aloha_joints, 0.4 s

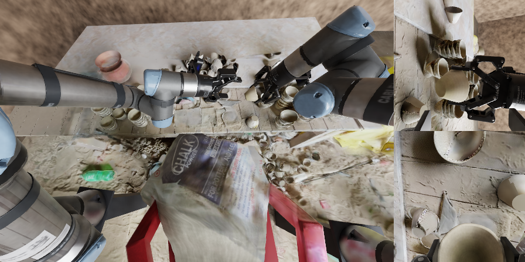R joints -51 -111 -105 -36 105 114, 541 -148 121, 8 40 -91, -94 -26 -19, 72. L joints -113 -122 -112 23 47 -63, 503 -43 195, 32 -87 -37, 4 -38 93, 88. Camera 138 39 584, 40 10 -91, 11 -99 -6
[-1.973, -2.130, -1.948, 0.402, 0.823, -1.103, 1.00, -0.884, -1.933, -1.825, -0.624, 1.834, 1.990, 0.82]

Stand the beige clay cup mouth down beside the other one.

[-1.973, -2.130, -1.948, 0.402, 0.823, -1.103, 1.00, -0.935, -1.986, -1.864, -0.433, 2.104, 2.075, 0.38]
